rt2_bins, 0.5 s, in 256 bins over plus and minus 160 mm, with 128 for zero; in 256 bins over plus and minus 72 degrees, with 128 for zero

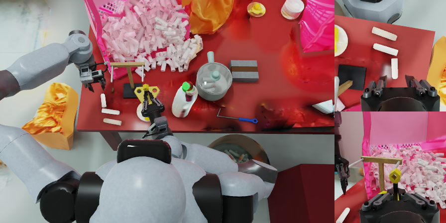R 438 41 190, 91 30 -27, 31 -95 1, 11. L 476 257 115, -6 -1 -100, -19 98 0, 42. Camera -39 -33 1208, 36 -1 -93, 0 -100 1

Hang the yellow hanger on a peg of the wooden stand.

0 132 133 127 128 127 127 255 128 128 127 128 128 128 137
